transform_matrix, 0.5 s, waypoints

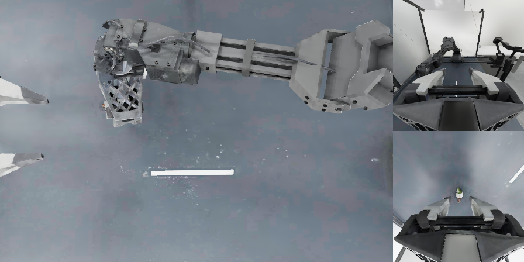R 135 128 37, -4 16 -99, -98 -21 1, 50. L -1 178 301, -1 -100 -1, -100 1 2, 62. Camera -156 -4 795, 29 -1 -96, -2 -100 0
right matrix: 0.202 -0.979 -0.040 0.135 -0.965 -0.206 0.160 0.128 -0.165 0.006 -0.986 0.037; gripper: 0.050
left matrix: 0.018 -1.000 -0.012 -0.001 -0.015 0.012 -1.000 0.178 1.000 0.018 -0.014 0.301; gripper: 0.062

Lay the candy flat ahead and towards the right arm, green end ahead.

right matrix: 0.193 -0.981 -0.039 0.136 -0.967 -0.196 0.160 0.127 -0.164 0.007 -0.986 0.020; gripper: 0.049
left matrix: 0.017 -1.000 -0.012 -0.001 -0.014 0.012 -1.000 0.178 1.000 0.018 -0.014 0.301
